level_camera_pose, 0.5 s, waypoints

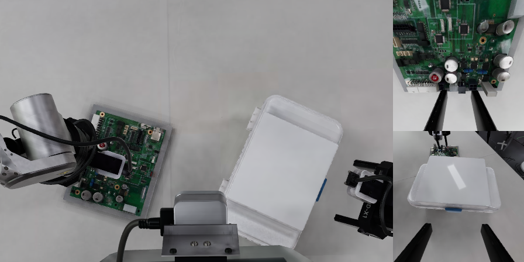R 266 1032 52, -62 75 24, 36 0 93, 86. L -230 1140 127, 0 100 0, -28 0 -96, 41. Camera 1175, 0 99 15, 100 0 0
R567758263438575524536500593086 L443785282500600500472500404041

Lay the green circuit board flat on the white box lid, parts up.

R550748269452587515530500595087 L437782282513599497472500404041
